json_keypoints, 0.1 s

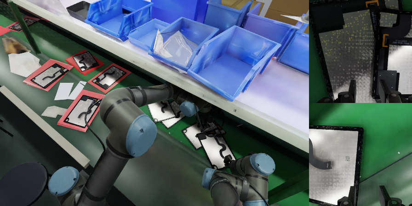R 515 -238 39, 16 15 -97, -53 -82 -22, 36. L 666 -9 28, -5 -16 -99, -55 -82 16, 36. Camera 51 -115 975, 50 37 -78, 59 -80 0
{"right": {"points": [495.2, -256.6, 155.9, 530.0, -215.4, 45.0, 500.1, -261.4, 32.8]}, "left": {"points": [672.2, 10.6, 146.6, 651.2, -31.6, 32.8, 681.8, 14.1, 23.8]}}

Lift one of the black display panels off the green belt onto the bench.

{"right": {"points": [507.5, -254.0, 155.1, 542.2, -213.0, 44.2, 511.1, -257.8, 32.0]}, "left": {"points": [682.2, -0.9, 144.7, 658.6, -43.0, 31.3, 690.2, 2.8, 21.7]}}
